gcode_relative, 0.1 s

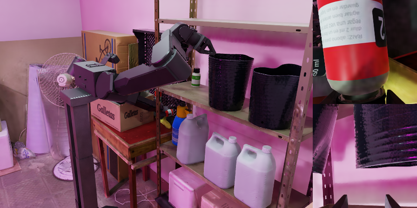R 373 -408 667, 78 -31 -55, 41 91 7, 32. L 651 314 68, 59 48 -65, -21 -68 -70, 42. Camera -502 -1208 848, 55 76 -34, 81 -59 0

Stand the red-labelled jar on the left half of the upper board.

T1 G91 G1 X0.0 Y0.0 Z0.0 A0.0 B0.0 C0.0 S36.2
T2 G91 G1 X-0.4 Y-1.3 Z0.6 A-0.1 B0.1 C-0.2 S25.4
